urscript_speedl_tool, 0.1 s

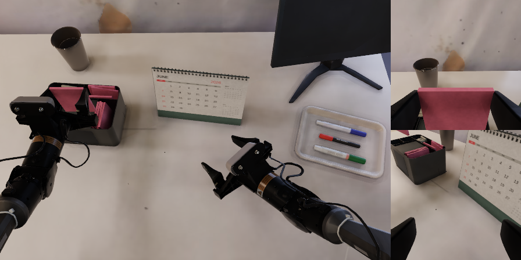R 45 694 283, -63 40 67, 73 0 69, 90. L -299 607 392, 3 21 98, 100 1 -3, 75. Camera 849, -2 90 44, 100 2 0

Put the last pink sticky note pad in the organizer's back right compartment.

speedl(in_tool([0.000, 0.000, 0.000, 0.00, 0.00, 0.00]), a=5) # right
rq_move(25) # right
speedl(in_tool([-0.010, -0.003, 0.209, -0.04, -0.09, 0.00]), a=5) # left
rq_move(90) # left
